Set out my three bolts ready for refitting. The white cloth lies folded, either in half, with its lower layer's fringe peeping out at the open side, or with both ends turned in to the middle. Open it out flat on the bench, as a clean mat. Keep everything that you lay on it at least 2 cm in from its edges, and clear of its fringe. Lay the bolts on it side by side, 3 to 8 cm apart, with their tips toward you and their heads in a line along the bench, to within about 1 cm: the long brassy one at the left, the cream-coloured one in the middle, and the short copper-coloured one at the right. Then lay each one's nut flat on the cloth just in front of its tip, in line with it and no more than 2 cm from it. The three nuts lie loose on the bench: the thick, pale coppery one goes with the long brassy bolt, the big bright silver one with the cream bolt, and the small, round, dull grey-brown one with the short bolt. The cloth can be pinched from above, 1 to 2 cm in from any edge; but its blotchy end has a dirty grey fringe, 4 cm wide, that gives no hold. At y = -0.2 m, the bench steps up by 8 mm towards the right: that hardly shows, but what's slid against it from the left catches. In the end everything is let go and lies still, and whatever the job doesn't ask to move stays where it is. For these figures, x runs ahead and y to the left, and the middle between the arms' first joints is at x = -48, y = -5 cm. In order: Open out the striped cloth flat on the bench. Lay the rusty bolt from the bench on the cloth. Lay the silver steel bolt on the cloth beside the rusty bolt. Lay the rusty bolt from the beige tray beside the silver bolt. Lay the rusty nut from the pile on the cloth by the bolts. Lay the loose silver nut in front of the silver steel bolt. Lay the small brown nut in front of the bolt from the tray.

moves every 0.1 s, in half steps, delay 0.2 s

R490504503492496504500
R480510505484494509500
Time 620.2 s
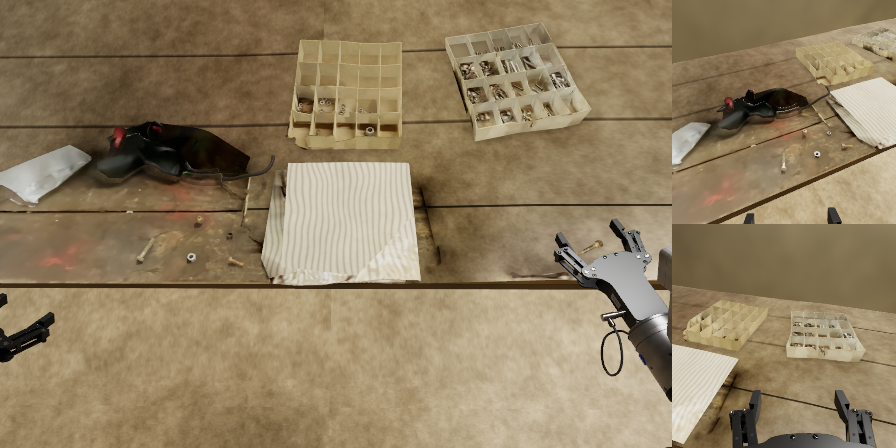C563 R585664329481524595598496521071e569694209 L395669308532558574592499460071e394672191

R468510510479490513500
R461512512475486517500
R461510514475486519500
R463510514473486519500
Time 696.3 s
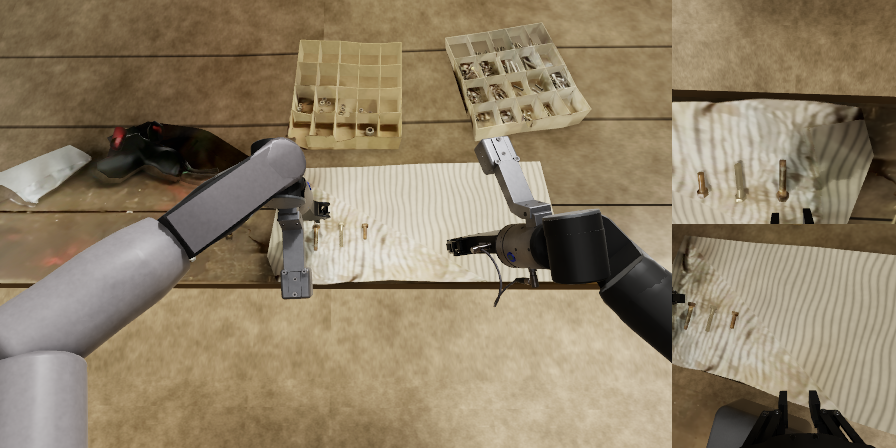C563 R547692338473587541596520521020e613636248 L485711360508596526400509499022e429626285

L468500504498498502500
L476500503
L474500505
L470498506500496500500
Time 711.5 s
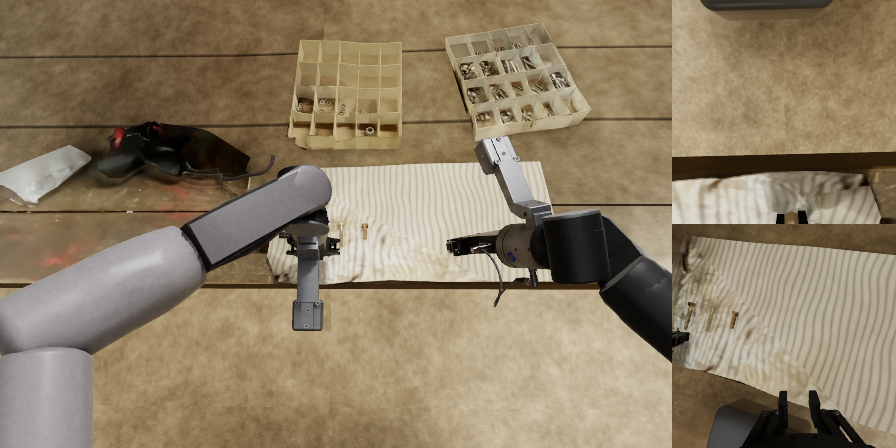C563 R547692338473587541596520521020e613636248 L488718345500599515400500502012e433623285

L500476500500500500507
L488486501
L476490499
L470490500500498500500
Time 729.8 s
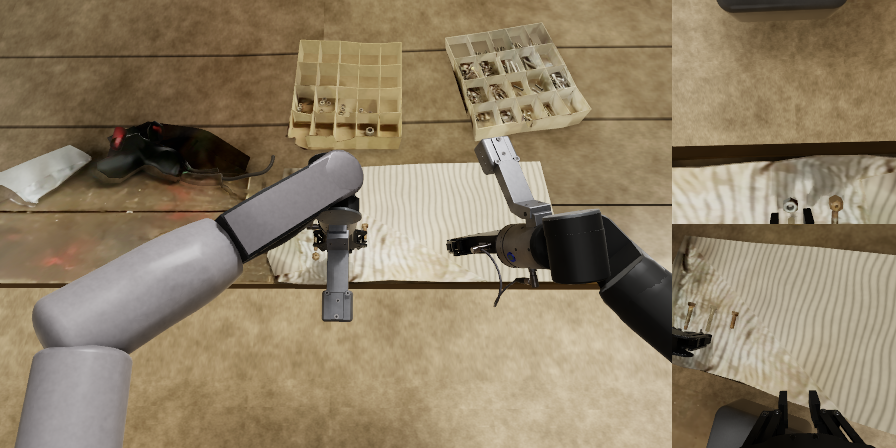C563 R547692338473587541596520521020e613636248 L500714346502599514400502503023e442623286

L472490506
L474492505502496500500
L472492506
L474494503
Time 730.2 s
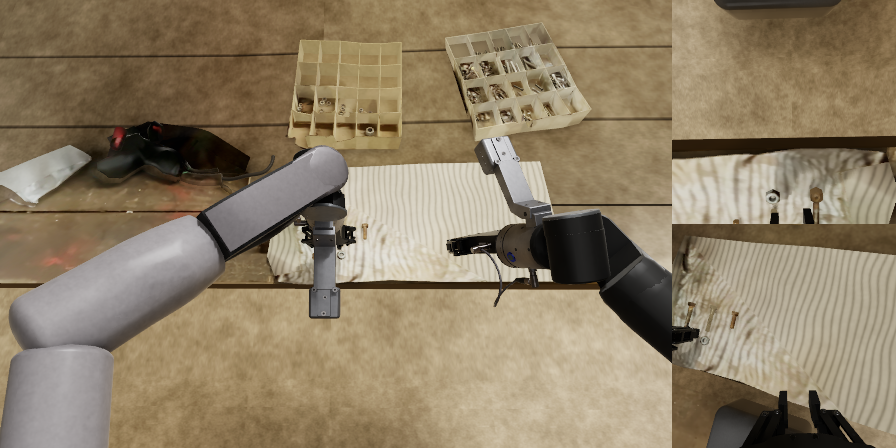C563 R547692338473587541596520521020e613636248 L494712347502599515400502501023e438621286

L472496506502498502500
L472500506
L472502506
L470502504500498500500
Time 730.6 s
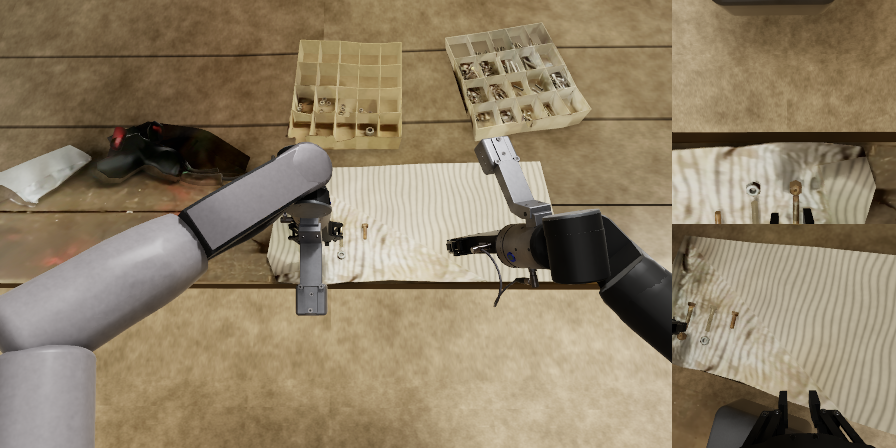C563 R547692338473587541596520521020e613636248 L489711349501599517400501500023e434620285

L470502504502496500500
L470500506
L472500506
L480502503
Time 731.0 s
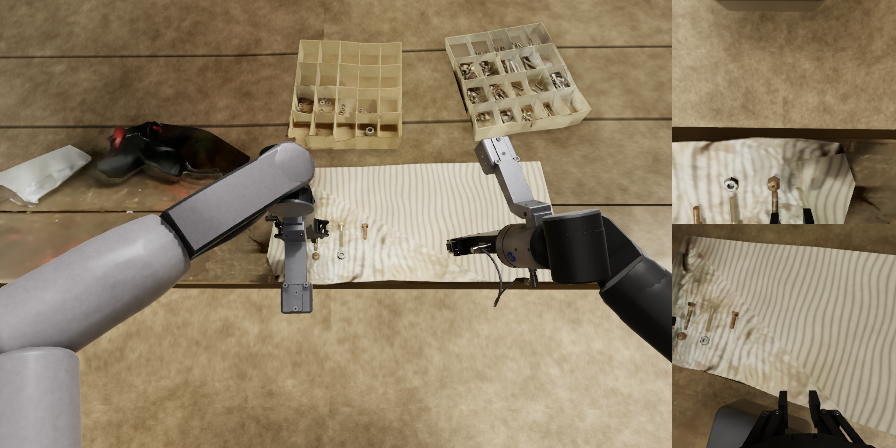C563 R547692338473587541596520521020e613636248 L483711350501598518400501498023e430620285

L478502503502498502500
L476502503
L472502504502496500500
L470502504
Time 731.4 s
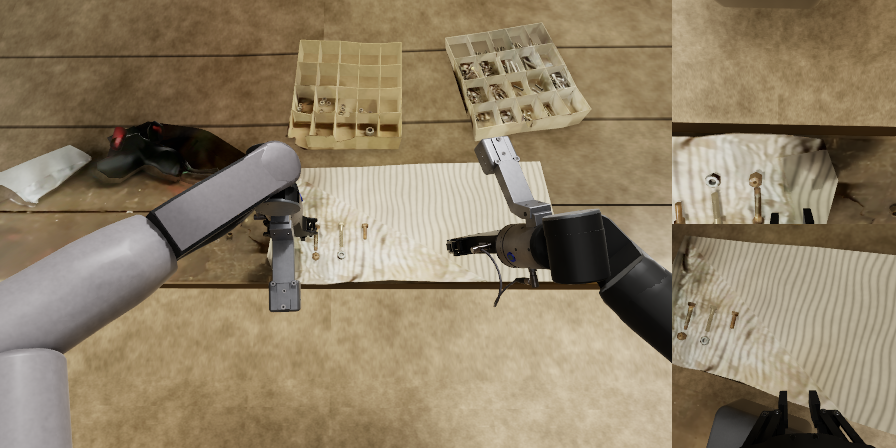C563 R547692338473587541596520521020e613636248 L478711351500598519400501497023e427619284

L470502506
L470500506500498502500
L470500506
L478500503502498500500
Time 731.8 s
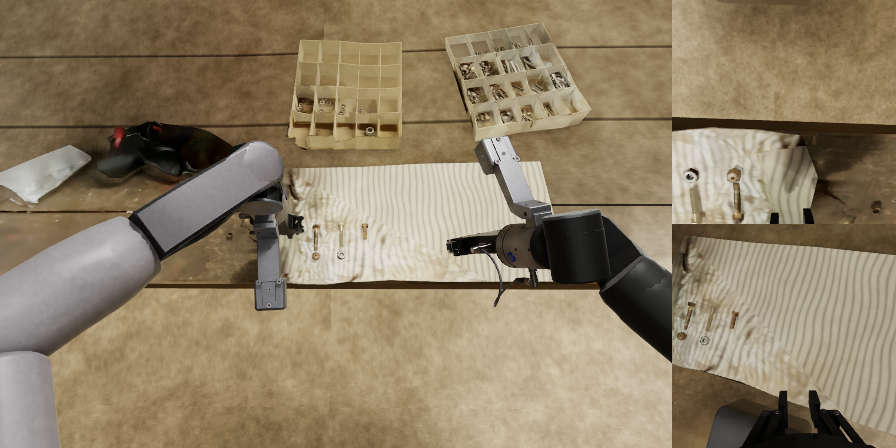C563 R547692338473587541596520521020e613636248 L473711352500598519400501495023e423619283

L478502503
L474502503502498500500
L470502506
L470502506500496502500
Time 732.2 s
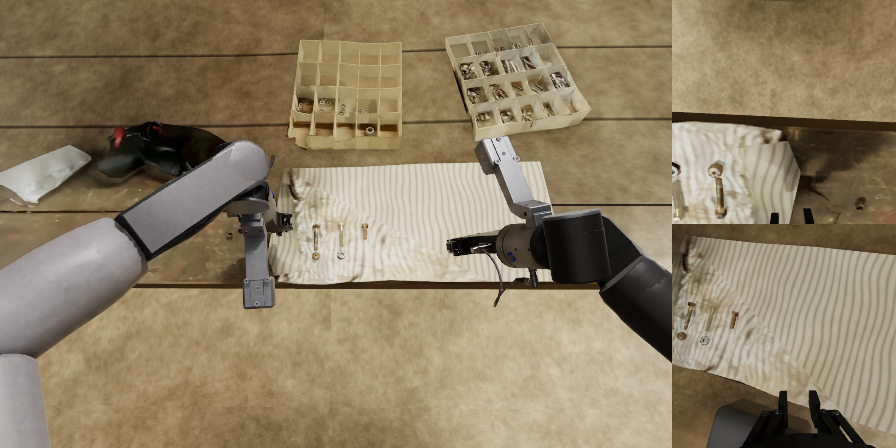C563 R547692338473587541596520521020e613636248 L467711354500598521400501494023e420619282

L470502506e482512493
L470502506502498500500e478512493
L476504503
L482502501500498500500
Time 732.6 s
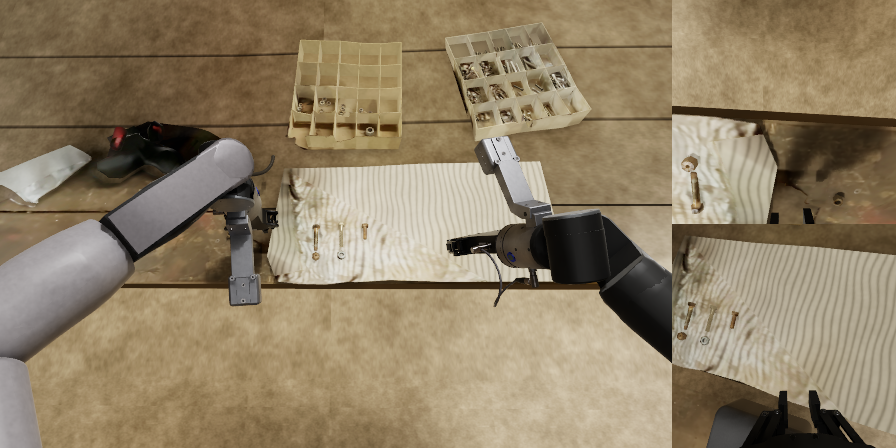C563 R547692338473587541596520521020e613636248 L461711355498598522400500493023e418620281

L482504501
L480504501502498500500
L478506503
L484506501
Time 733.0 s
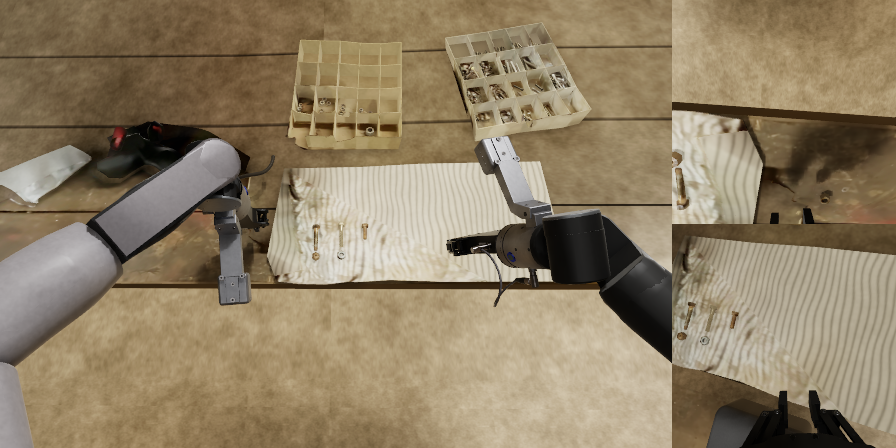C563 R547692338473587541596520521020e613636248 L457711356498597523400500491023e415620280

L486506501
L484506501500498500500
L486506501
L488506501
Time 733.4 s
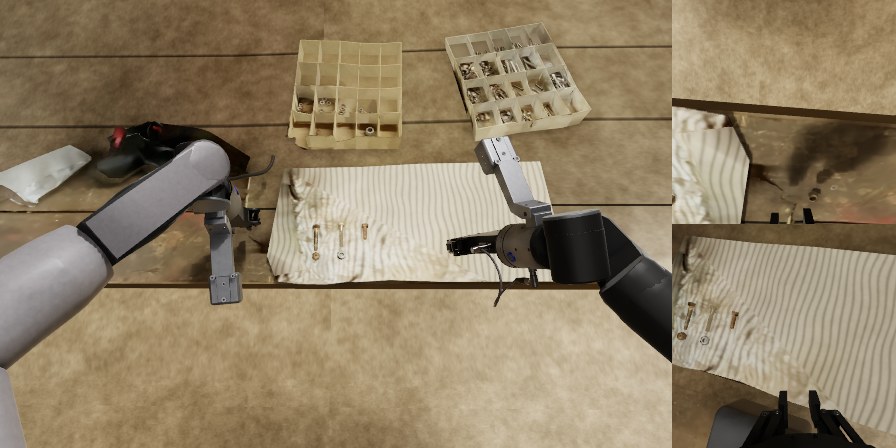C563 R547692338473587541596520521020e613636248 L454711357499597523400501491023e413620279

L490506501
L490506499
L490506499500498502500
L490506499
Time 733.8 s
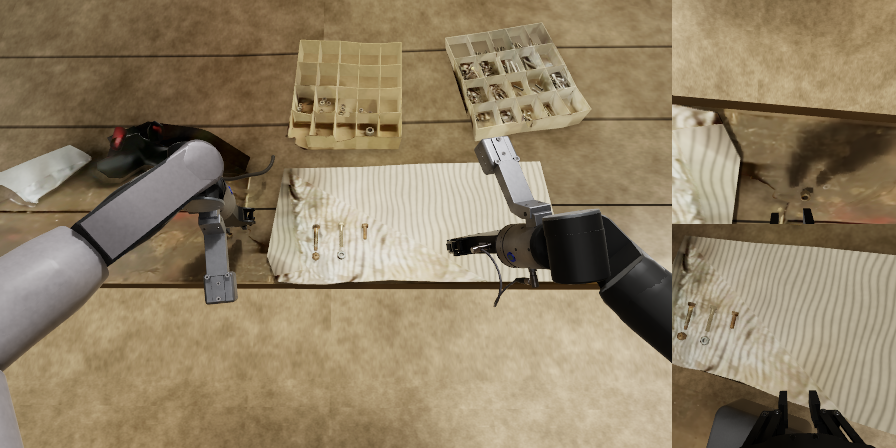C563 R547692338473587541596520521020e613636248 L453712357499597524400501490023e413620279

L490504501
L490504501
L490506501
L490506499
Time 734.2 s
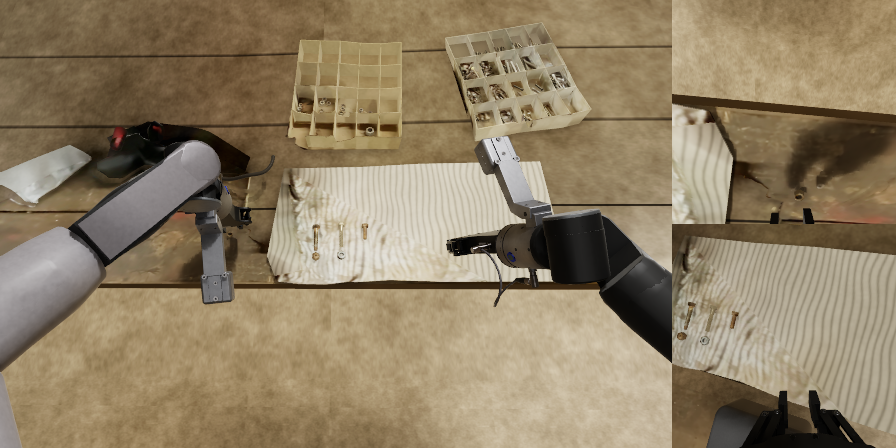C563 R547692338473587541596520521020e613636248 L451712358498597524401500490023e412621279

L488506499
L488506499500498500500
L492506498
L498504498
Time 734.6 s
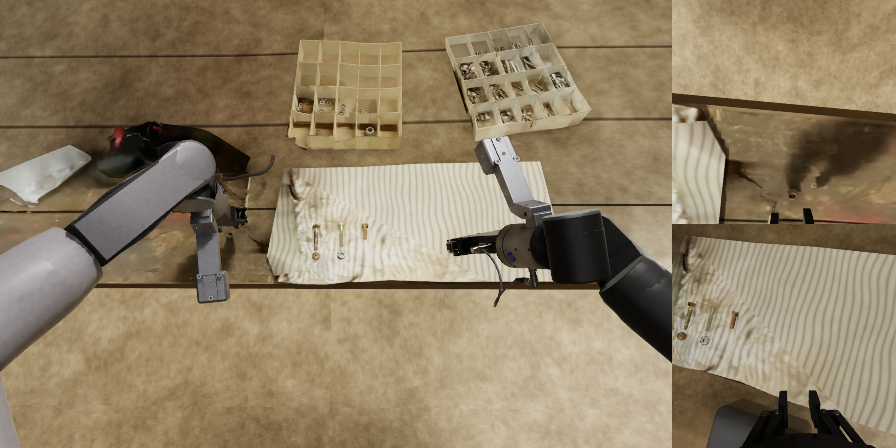C563 R547692338473587541596520521020e613636248 L449712358498597524401500489023e412621279

L502504498
L502504498
L502504498
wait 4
L500506498498500500500
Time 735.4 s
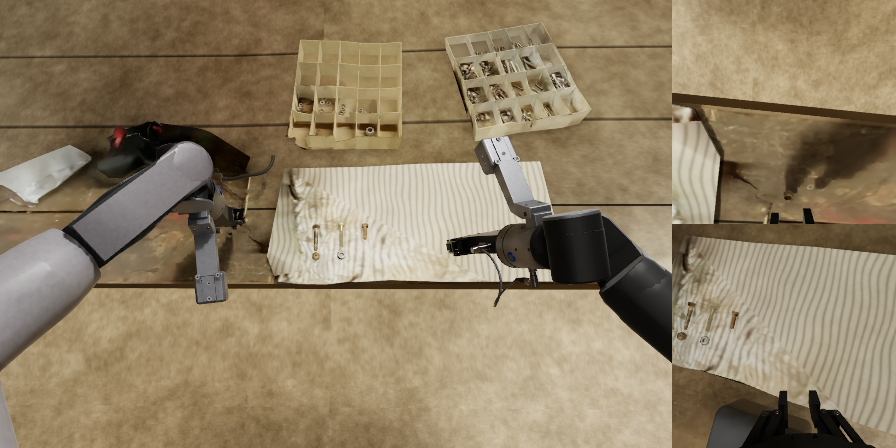C563 R547692338473587541596520521020e613636248 L448713358497597524401500489023e411621279

L500510498496500498500
L500512498494500498500
L500510500494500500500
L500510500494500500500
L500510500
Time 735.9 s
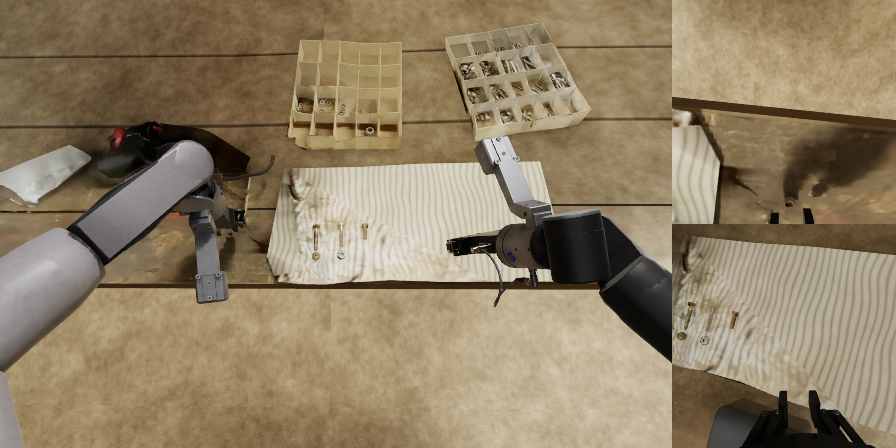C563 R547692338473587541596520521020e613636248 L449715357498598521401500489023e413622279

L498510500496500500500
L500508498494500498500
L500508500
L498508500496500500500
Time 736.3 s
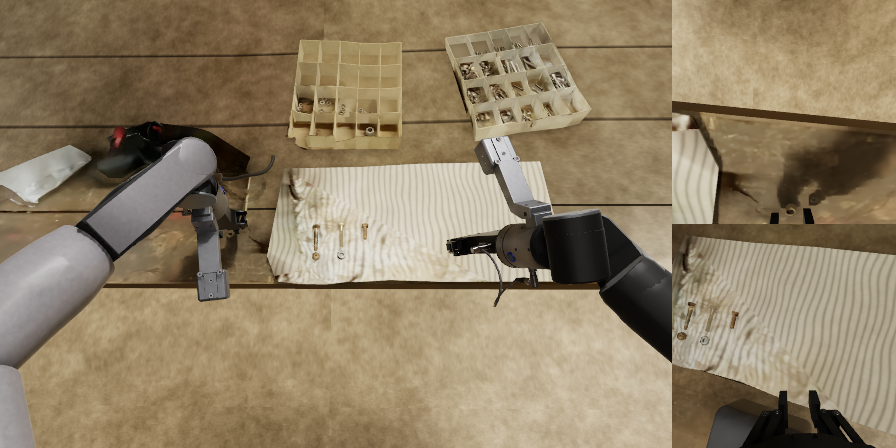C563 R547692338473587541596520521020e613636248 L449717357498599517401500489023e415624280

L500510498494500500500
L500510500
L498510500496500500500
L498506498
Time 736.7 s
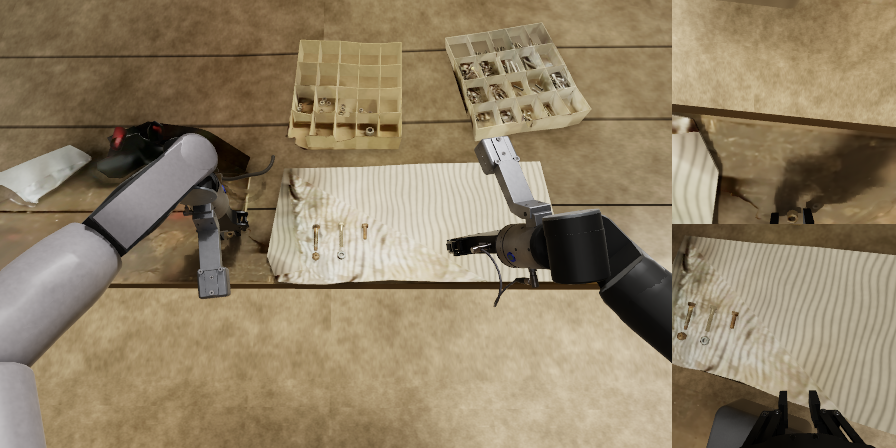C563 R547692338473587541596520521020e613636248 L449719357499599514401500489023e418625281

hold
hold
hold
hold
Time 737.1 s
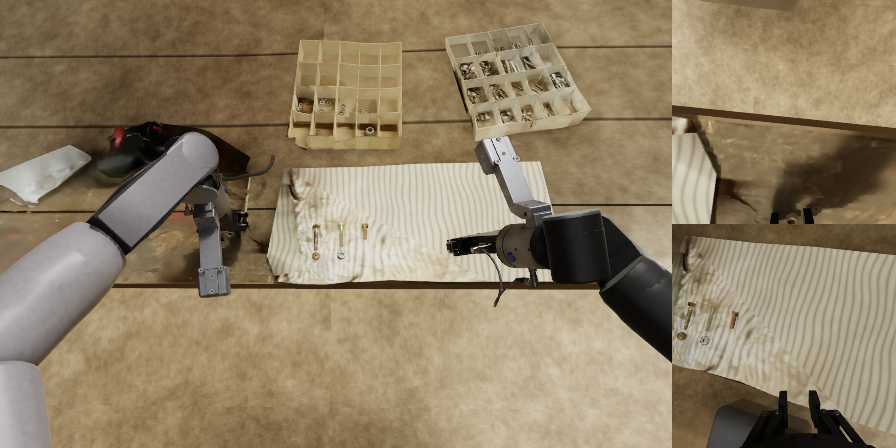C563 R547692338473587541596520521020e613636248 L449719357498599513401500489023e419626282

L500506500498500500494
L500508500498500500494
L500508498498500500489
L502506496498500500491
L504506496500500498493
L504504498500502498494
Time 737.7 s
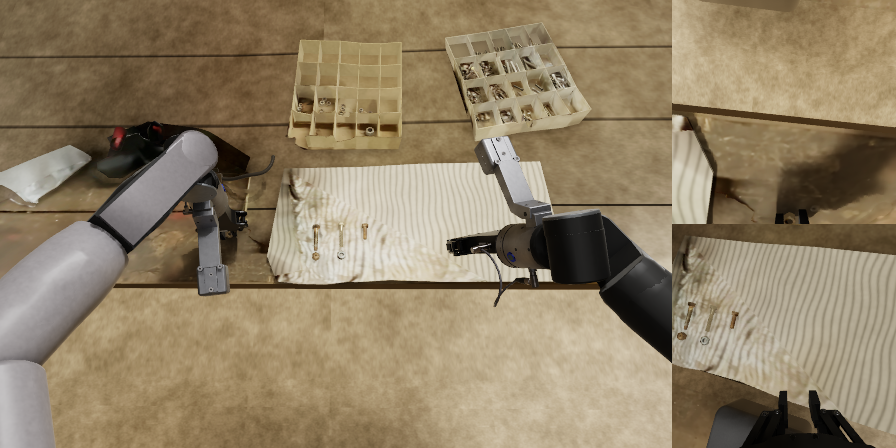C563 R547692338473587541596520521020e613636248 L448720357498599512401500488010e419626282

L504504498500502500495
L504504496498500500495
L504504496498500500504
L504504496
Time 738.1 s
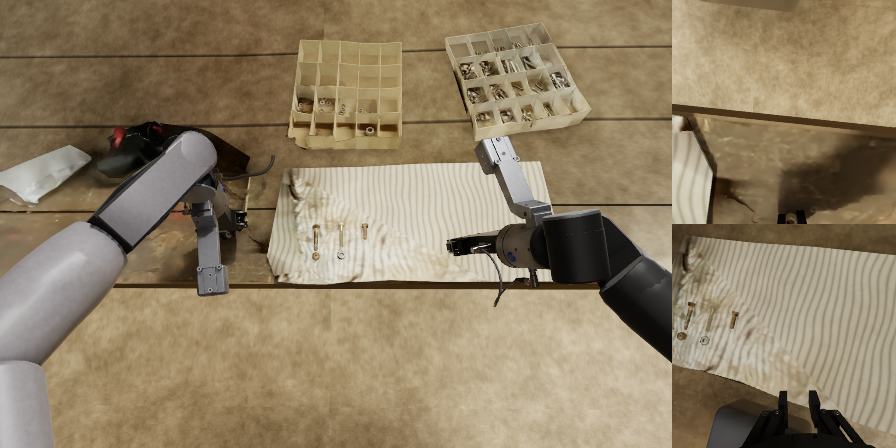C563 R547692338473587541596520521020e613636248 L448720357499599513401500488010e419626282

L504504498
L504504498
L502504496
L502504496
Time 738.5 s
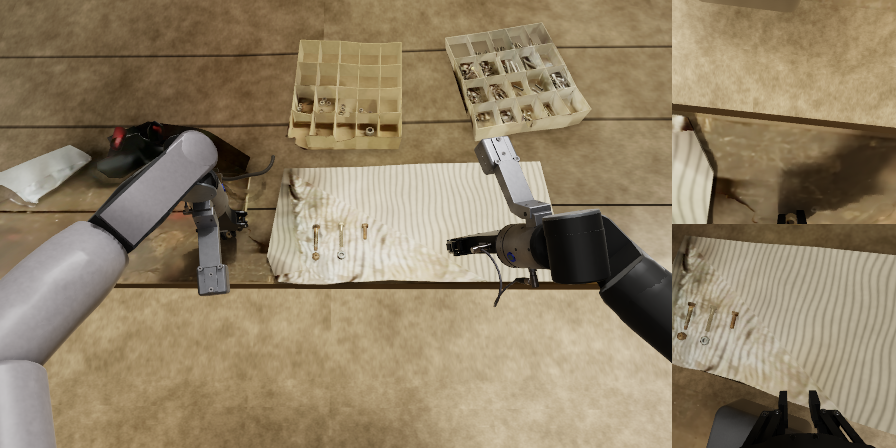C563 R547692338473587541596520521020e613636248 L448720358499599512401500488010e420626282

L502504496
L502492496
L502480496
L500476500
L506474504
L516478501504502500500
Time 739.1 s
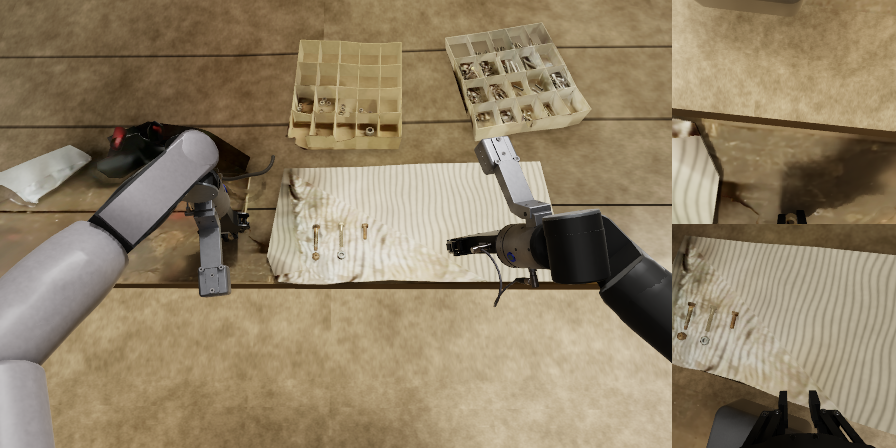C563 R547692338473587541596520521020e613636248 L449718356499599511401500489010e419625282

L524476503
L522476503
L524474505502502498500
L526474503
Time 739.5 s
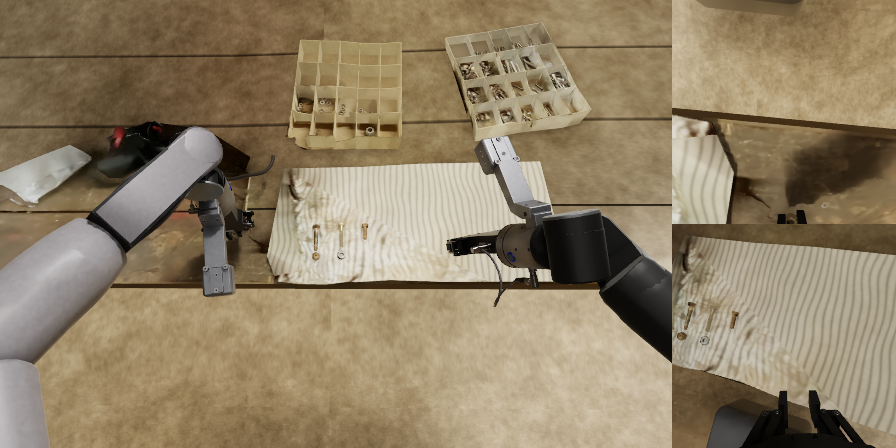C563 R547692338473587541596520521020e613636248 L453715356499599512401500489010e419623282

L522476503
L526484503504502500500
L530490502
L532492500504502498500
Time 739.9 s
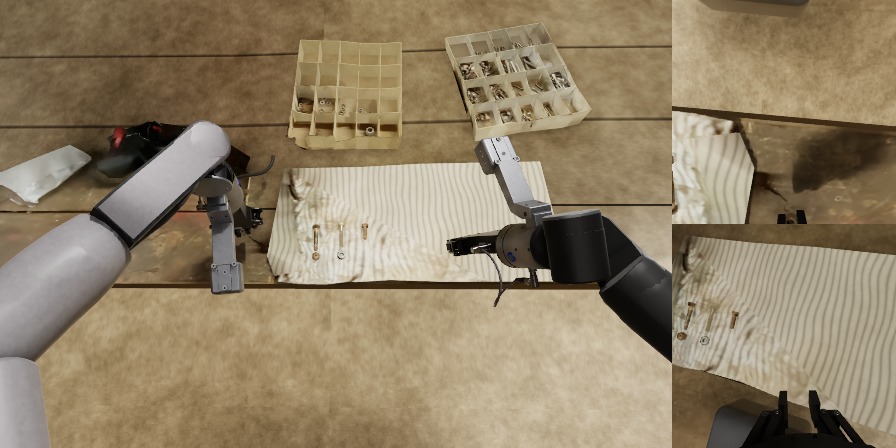C563 R547692338473587541596520521020e613636248 L458712355500599513400501491010e420622282

L532492502
L530492502502502498500
L532492500502504500500
L530492500
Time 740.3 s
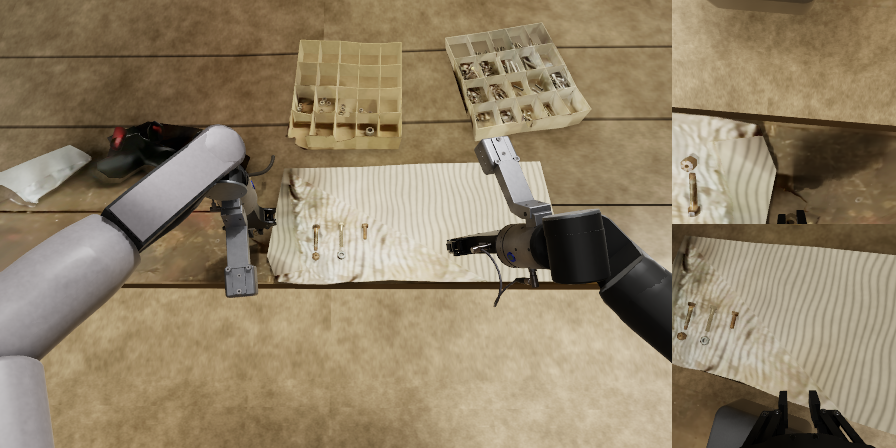C563 R547692338473587541596520521020e613636248 L464712355502599514400503492010e421622283

L526492501504502500500
L526492501
L528492500502502498500
L530492502
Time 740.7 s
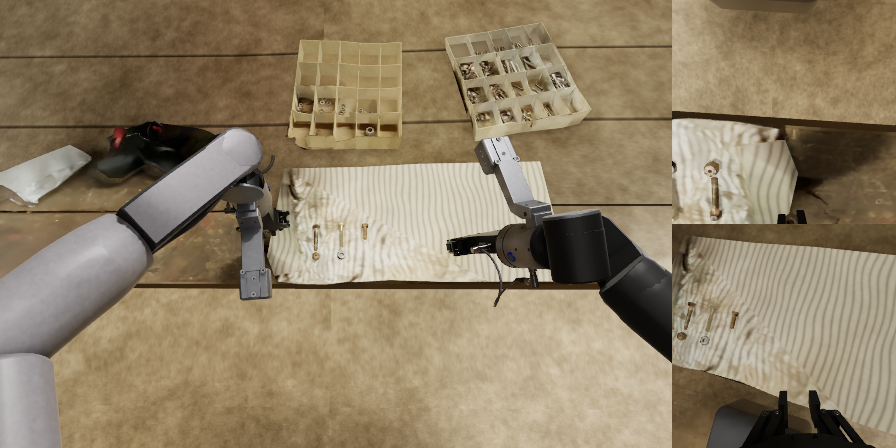C563 R547692338473587541596520521020e613636248 L469712354502599515400503493010e424622283

L530494502504502498500
L530494500e506510502
L532494498
L534494498502502498500
